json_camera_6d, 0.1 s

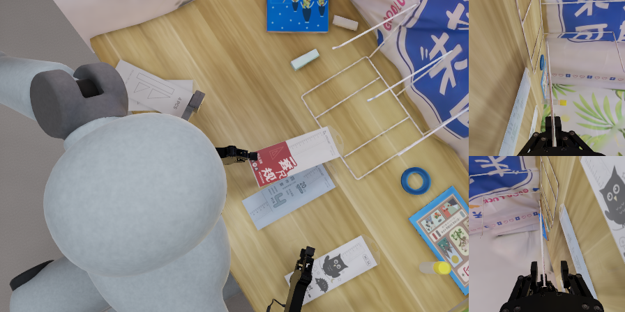R 161 222 1125, 30 -89 34, -16 31 94, 32. L 42 2 1161, 99 5 15, 16 -23 -96, 4. Camera 1235, 0 -16 -99
{"right": {"position": [0.161, 0.222, 1.125], "rotation": [0.942, 0.333, 0.049, -0.159, 0.310, 0.937], "gripper": 0.032}, "left": {"position": [0.042, 0.002, 1.161], "rotation": [0.018, -0.972, 0.235, 0.158, -0.229, -0.960], "gripper": 0.004}}

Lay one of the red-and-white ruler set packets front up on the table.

{"right": {"position": [0.182, 0.194, 1.126], "rotation": [0.961, 0.266, 0.072, -0.149, 0.284, 0.947], "gripper": 0.033}, "left": {"position": [0.066, 0.021, 1.152], "rotation": [0.114, -0.960, 0.254, 0.154, -0.236, -0.960], "gripper": 0.000}}
